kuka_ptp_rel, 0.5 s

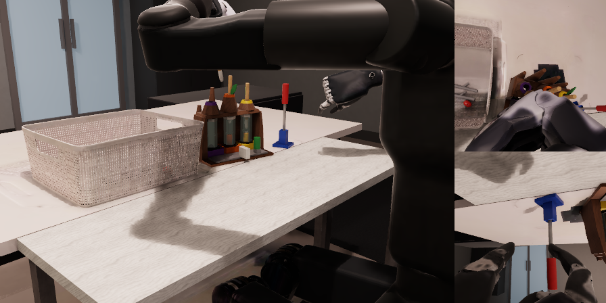R joints -46 -81 69 -25 -75 5 1, 419 -280 123, 74 -20 -65, 26 97 0, 36, tips 7 91 171, 8 148 180, -12 101 122, -23 102 122, -37 101 124. L joints -85 34 -59 13 60 -25 1, 567 -8 300, 57 -21 -79, -2 -97 23, 7, tips 29 116 161, 30 150 165, 30 111 106, 50 114 101, 65 118 97. Camera -250 746 357, 69 -67 -28, -70 -72 0

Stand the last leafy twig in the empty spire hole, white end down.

R: GRIP(40.5)
L: PTP_REL {A1 -9.62, A2 -5.74, A3 -19.98, A4 17.11, A5 3.38, A6 0.43, A7 20.97}
L: GRIP(0.0)
